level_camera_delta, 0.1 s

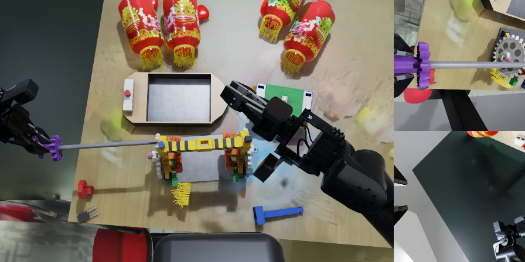R 71 754 268, -80 3 60, -44 -70 -57, 26. L -394 987 204, 53 75 -40, 5 -50 -87, 23. Camera 1162, 0 97 24, 100 0 0

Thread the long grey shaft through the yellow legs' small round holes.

R500500500500500500501 L502500500500500500477
